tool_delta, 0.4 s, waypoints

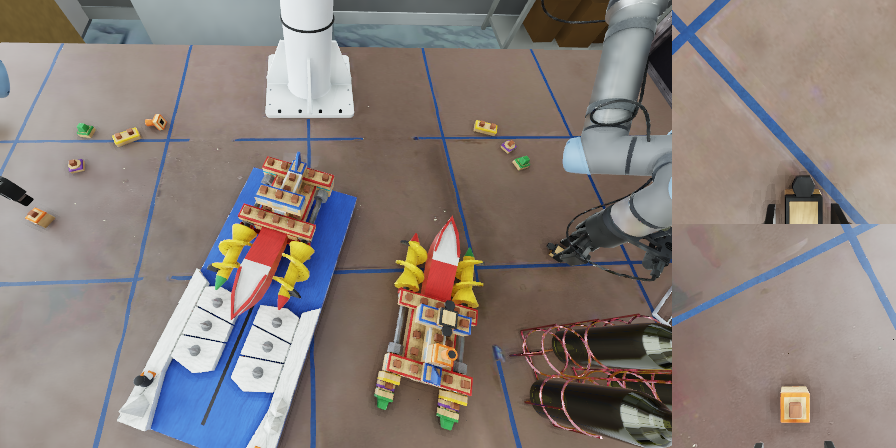R -663 608 331, 0 100 -1, -92 1 39, 50. L 591 682 256, 0 100 0, -64 0 -77, 49. Camera 705, 4 91 42, 100 -5 0

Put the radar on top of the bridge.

R501504521500500500501 L500500500500500500501
